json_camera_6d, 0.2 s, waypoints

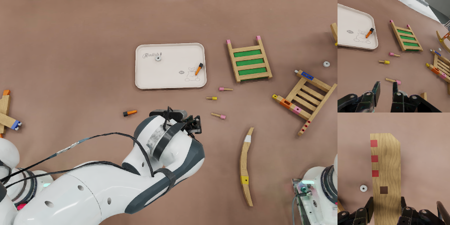R 768 -351 1010, 5 41 91, 93 -35 11, 43. L 92 25 938, 53 -37 76, 82 2 -57, 21. Camera 1034, -2 -35 -94
{"right": {"position": [0.768, -0.351, 1.010], "rotation": [-0.361, -0.843, 0.398, 0.931, -0.348, 0.107], "gripper": 0.043}, "left": {"position": [0.092, 0.025, 0.938], "rotation": [-0.195, -0.927, -0.321, 0.822, 0.024, -0.568], "gripper": 0.021}}

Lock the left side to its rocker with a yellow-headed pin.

{"right": {"position": [0.768, -0.359, 1.011], "rotation": [-0.369, -0.850, 0.376, 0.929, -0.351, 0.119], "gripper": 0.003}, "left": {"position": [0.092, 0.025, 0.938], "rotation": [-0.196, -0.927, -0.320, 0.823, 0.023, -0.568], "gripper": 0.021}}
